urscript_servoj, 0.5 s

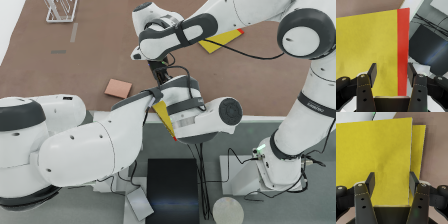R joints 34 18 26 -113 4 109 -64, 197 44 55, -37 -22 -90, 74 53 -42, 55. L joints 4 -42 -94 -127 -23 119 -15, 57 -61 62, 31 20 -93, -78 -51 -37, 55. Camera -319 8 926, 43 3 -90, 3 -100 -2
servoj([0.5862, 0.3129, 0.4591, -1.9786, 0.0650, 1.9073, -1.1107]) # right
rq_move(96) # right
servoj([0.0696, -0.7375, -1.6479, -2.2154, -0.4095, 2.0734, -0.2537]) # left
rq_move(95) # left

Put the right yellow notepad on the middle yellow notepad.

servoj([0.5986, 0.3470, 0.4480, -1.9776, 0.0371, 1.9159, -1.0830]) # right
rq_move(95) # right
servoj([0.1089, -0.7739, -1.6933, -2.2850, -0.4035, 2.1394, -0.2462]) # left
rq_move(97) # left
